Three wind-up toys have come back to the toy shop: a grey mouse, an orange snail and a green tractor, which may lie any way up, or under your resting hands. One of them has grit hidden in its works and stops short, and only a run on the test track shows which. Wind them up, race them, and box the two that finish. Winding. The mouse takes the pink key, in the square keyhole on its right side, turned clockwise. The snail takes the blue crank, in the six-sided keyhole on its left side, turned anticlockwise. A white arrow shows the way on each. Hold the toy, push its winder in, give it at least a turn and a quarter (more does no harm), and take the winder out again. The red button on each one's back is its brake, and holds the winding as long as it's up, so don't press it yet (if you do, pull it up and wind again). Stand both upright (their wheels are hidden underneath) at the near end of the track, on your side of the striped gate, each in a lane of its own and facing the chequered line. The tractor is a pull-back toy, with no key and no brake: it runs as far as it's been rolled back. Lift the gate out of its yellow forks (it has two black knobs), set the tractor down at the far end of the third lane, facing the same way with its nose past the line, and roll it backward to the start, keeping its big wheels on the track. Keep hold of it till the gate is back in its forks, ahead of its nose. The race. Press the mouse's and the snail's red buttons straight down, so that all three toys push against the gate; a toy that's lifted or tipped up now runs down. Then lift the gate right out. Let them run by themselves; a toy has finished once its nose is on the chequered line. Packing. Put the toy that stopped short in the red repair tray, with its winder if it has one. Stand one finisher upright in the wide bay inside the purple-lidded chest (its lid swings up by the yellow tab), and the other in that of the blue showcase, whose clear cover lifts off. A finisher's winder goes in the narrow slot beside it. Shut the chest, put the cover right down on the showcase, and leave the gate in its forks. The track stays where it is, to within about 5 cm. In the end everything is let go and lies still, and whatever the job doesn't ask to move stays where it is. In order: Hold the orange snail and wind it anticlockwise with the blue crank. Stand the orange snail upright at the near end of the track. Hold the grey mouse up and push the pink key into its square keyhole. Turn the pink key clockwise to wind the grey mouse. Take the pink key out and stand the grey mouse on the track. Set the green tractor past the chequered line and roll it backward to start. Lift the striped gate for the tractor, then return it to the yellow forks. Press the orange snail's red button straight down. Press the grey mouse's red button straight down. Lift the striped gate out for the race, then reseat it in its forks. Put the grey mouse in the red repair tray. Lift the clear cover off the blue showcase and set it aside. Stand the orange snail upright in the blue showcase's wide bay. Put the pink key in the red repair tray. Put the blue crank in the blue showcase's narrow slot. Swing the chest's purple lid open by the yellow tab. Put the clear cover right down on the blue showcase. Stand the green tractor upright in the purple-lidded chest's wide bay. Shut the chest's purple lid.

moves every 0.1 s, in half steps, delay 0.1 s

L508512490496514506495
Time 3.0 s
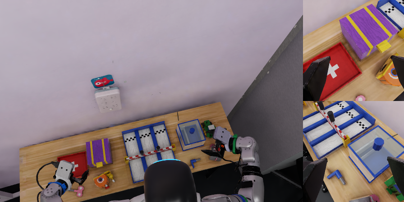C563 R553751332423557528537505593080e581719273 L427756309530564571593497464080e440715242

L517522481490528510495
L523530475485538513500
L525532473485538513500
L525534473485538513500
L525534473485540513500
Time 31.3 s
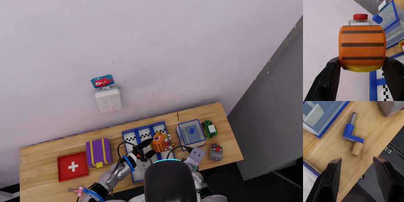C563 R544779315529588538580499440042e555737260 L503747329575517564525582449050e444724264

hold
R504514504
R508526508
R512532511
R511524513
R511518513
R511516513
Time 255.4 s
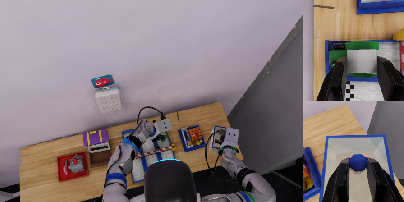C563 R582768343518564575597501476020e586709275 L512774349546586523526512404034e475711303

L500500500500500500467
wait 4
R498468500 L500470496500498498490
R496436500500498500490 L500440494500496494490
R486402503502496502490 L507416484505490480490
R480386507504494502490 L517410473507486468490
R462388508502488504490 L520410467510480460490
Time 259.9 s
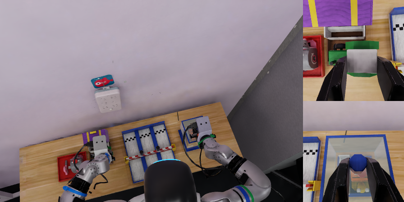C563 R548754350482565574597501523020e583708283 L450761325486586549598505519034e435713265

L474520507496500510490
L470510509498498510490
L478512505498498508490
L484512503496500506490
L482510505498500506490
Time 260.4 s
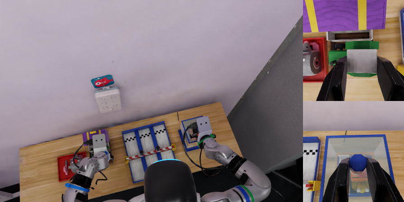C563 R548754350482565574597501523020e584708283 L447766327483588545598509518034e437715268

L482510505498500506490
L484508501
L488502499
L490498500
L490496500
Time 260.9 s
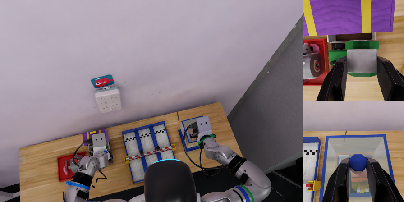C563 R548754350482565574597501523020e584708283 L446768327483588544598511517034e437716269

L490496500
L492496500
L492496500
L494496500
L496496500
hold
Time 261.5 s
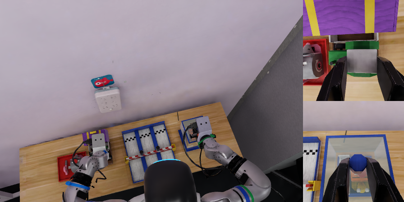C563 R548754350482565574597501523020e584708283 L445768327482588544598511518034e437715269

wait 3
L500506500498498500490
L498512500496498498490
L498512500
L502516500
L504518500
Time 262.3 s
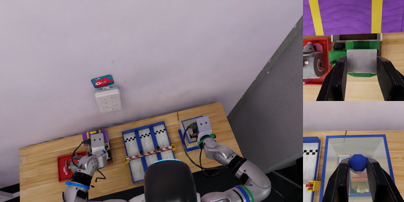C563 R548754350482565574597501523020e584708283 L444769327481588543597512519034e437716269

L504514502
L502512502
L504516502
L504514502
L504514502
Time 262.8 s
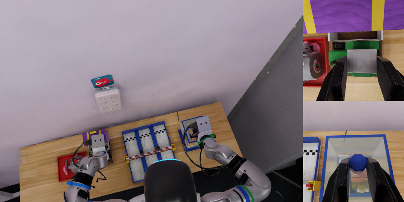C563 R548754350482565574597501523020e584708283 L444772327481589542598512518034e438717269

L504516502
L504514502
L504514502
L504516502
L504514502
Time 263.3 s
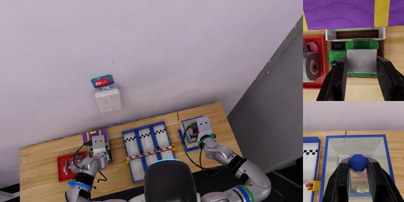C563 R548754350482565574597501523020e584708283 L444775327481589542598512519034e439717269

L504508502
L504502502
L504502502
L504504502
L504504502
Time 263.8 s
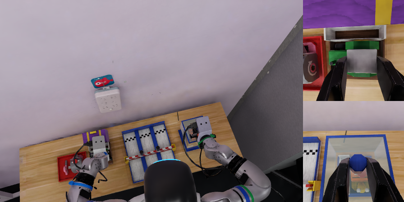C563 R548754350482565574597501523020e584708283 L444775327481588543598512519034e439718269

L504502500
L504502498
L504502498
L504502498
L500500500
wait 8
L498500500500500502520
L498500500500500502520
L500500500500500502517
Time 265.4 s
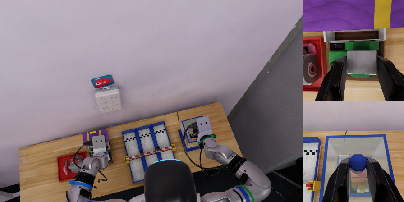C563 R548754350482565574597501523020e583708283 L444775328481588543598512518050e439718270

hold
hold
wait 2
R498508500
R498516502502502502490
R498516502
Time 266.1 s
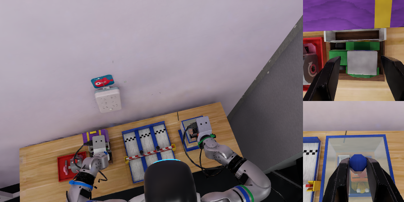C563 R548754350482564575597501522020e583709283 L444775327481588543597512519053e439718270

R498518498
R498518498
R498520498
R498520498
R498520498
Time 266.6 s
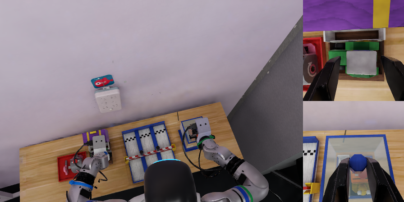C563 R548757350483564575598501522020e582711282 L444775327481588543598512518053e439718270

R498520498
R498516496
R498510496
R496506496
R496506498
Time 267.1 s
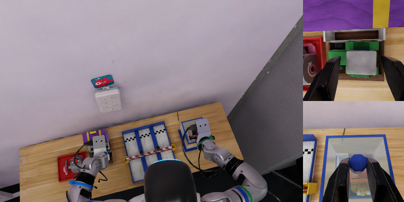C563 R548759350483564575598501522020e582712282 L444775327481588543598512518053e439718270

R496506498
R496506496
R496504498
hold
hold
hold
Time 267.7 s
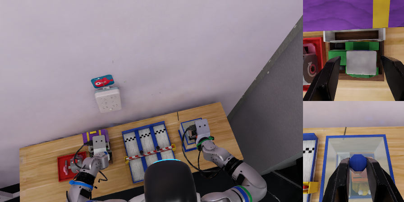C563 R547760350482564575598501522020e582713282 L444775327481588543598512518053e439718270

hold
R500502500
R500506500
R500510500
R500512498
R502514498
R502516498
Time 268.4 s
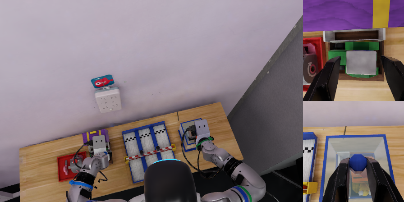C563 R547762350482564575598501522020e581713282 L444775327481588543598512518053e439718270

R500518500
R500518500
R502514498
R502514498
R502516498
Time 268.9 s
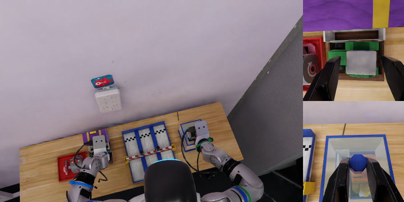C563 R547765350482564575598501522020e580715282 L444775327481588543598512518053e439718270

R500514500
R500508498
R500504498
hold
hold
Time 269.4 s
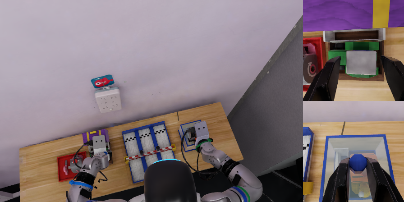C563 R547767350483564575598501522020e580716282 L444775327481588543598512518053e439718270

hold
R500502498498500498520
R500502498498500498520
R498502498498500500516
R500504496
R500504498
R500504498
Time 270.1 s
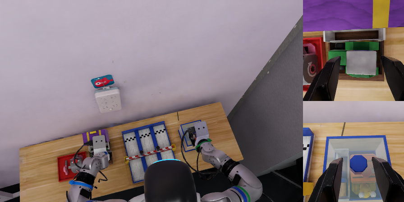C563 R547766350483564575598501522039e580716282 L444775327481588543598512518053e439718269

hold
R509486480 L501472488504500498500
R516472459 L503444478506502498500
R510472464 L505450482506502496500
R516476467 L502442496512508495460
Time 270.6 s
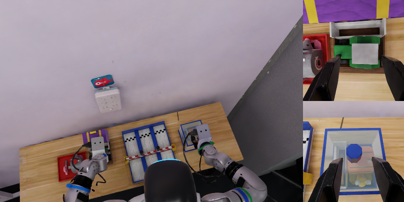C563 R550764345483565574598500522039e583713279 L444769325481587545598512518053e437715266

R532482459 L490432502516510493460
R534486462 L488438501516510495473
R530486465504498504500 L493438520518510491492
R540490462 L486432535518512491500
R546492460 L480432537518510493500
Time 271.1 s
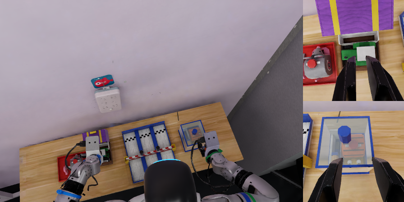C563 R557763336483566574598501522039e587707273 L442758326488583555599507512013e433708262

R523490481 L482440543514508493500
R506490496 L482444553512508493500
R502496500 L480448553510506494500
R504500498 L478470553508504496500
R506500498 L480488551504502498500
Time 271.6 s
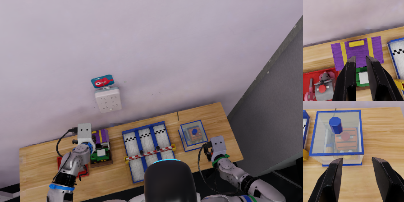C563 R561761333482564575598502522039e589703269 L439744339498576565600500503013e431703267

R506500498 L480498547502500498500
R506500498 L483518527
L483530515
L487528511
L489518514
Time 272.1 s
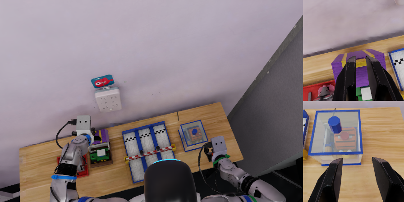C563 R561761333482564575598502522039e590702269 L438747345500576565600499502013e433704274

L489514512
L491512512
L491510512
L491510512
L492508510504500500500
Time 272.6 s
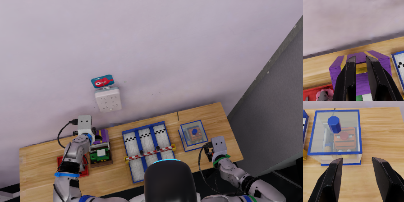C563 R561761333482564575598501522039e590702269 L438751347499576565600499502013e434706275

L492504508
L494498506
L494498502
L494496502
L494496502
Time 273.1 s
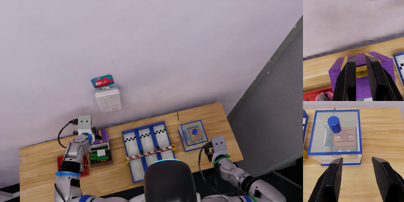C563 R561761333482564575598501522039e590702269 L438752348500575566600499502013e434707276

L494496502
L494496502
L494498502
L496496502
L496498502
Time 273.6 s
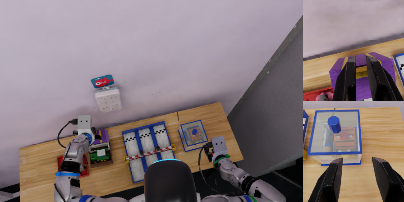C563 R561761333482564575598501522039e590702269 L437752348500575566600499502013e434707275

hold
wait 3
L507502480502500500500
L512506461506500500500
L519506445510500500500
L521508439510502498500
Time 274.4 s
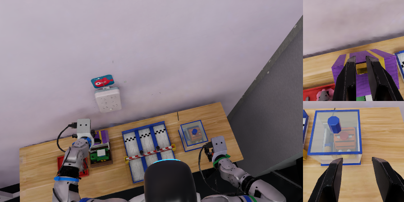C563 R561761333482564575598501522039e590702269 L437752344498573569600500503013e433707271

L521516433508502498500
L521522433508502498500
L521528437508502498500
L517524445512502501500
L516526453514500501500
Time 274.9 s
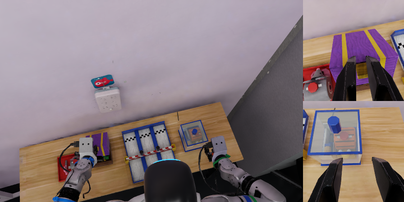C563 R561761333482564575598501522039e590702269 L440757328498568574600499503013e433707254

L516534453514502501500
L513524471510502498500
L511528470506502500500
L509534470504502500500
L510538464
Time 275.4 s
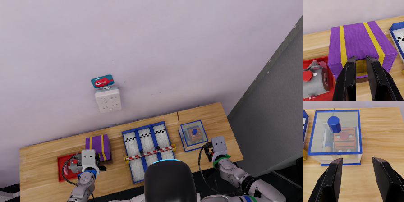C563 R561761333482564575598501522039e590702269 L441762322498560580600500503013e435710247

L507530472500500498500
L507530474
L507530476498500498500
L507532474
L507526478
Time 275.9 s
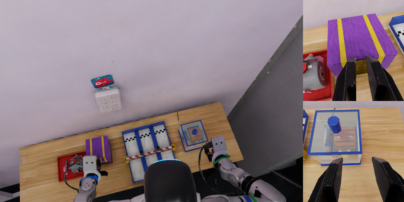C563 R561761333482564575598501522039e590702269 L442765319498558581600500503013e438712244

L507524480498500498500
L507524480
L507526478500500498500
L507522480
L507518484
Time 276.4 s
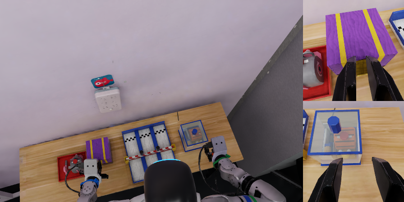C563 R561761333482564575598501522039e590702269 L442768317498556583600500502013e439714243

L507514486
L509514486
L509512486
L509512486
L507510488
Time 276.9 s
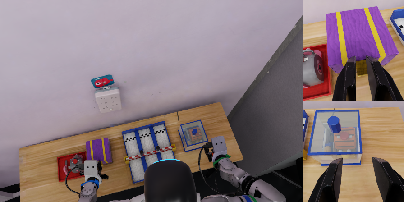C563 R561761333482564575598501522039e590702269 L442769317498556583600500502013e440715243

L506508492
L504506494
L504506494
L504506494
L502504494
L502504496
L502504496
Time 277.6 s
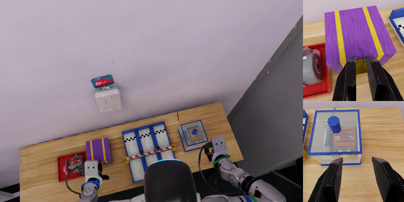C563 R561761333482564575598501522039e590702269 L443769317498556583600499502013e440714242

L500504498
L500504498
L501480480
L502456464
L500430460
L499412478510498500500
L500428502514498501500
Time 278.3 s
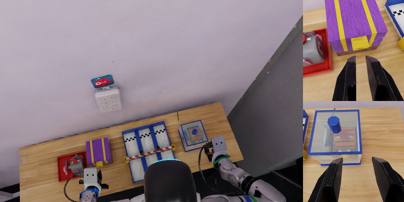C563 R561761333482564575598501522039e590702269 L444766306500563578600499501013e438707237

L497456516512498501500
L495474522512498501500
L493482516508498500500
L493482516508498502500
L493482516508498502500
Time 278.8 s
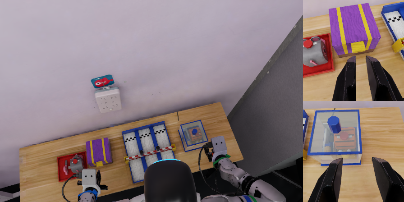C563 R561761333482564575598501522039e590702269 L444760306500561580600499502013e437702235

L495486512506500502500
L498492506
L498496504
hold
hold
